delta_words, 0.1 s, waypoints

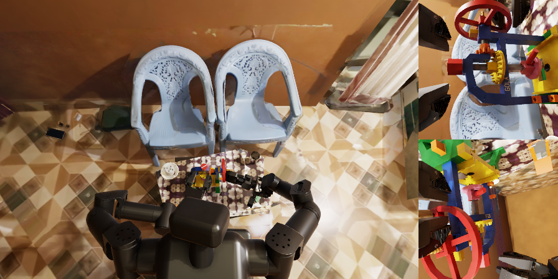R 74 1237 359, -94 6 32, 0 -99 17, 23. L -50 1101 327, 25 34 91, -96 0 27, 54. Camera 1405, -1 90 43, 100 1 0

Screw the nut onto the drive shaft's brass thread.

R right 23 near 8 tipaway 0 open 1 L right 0 tipaway 0 open 1
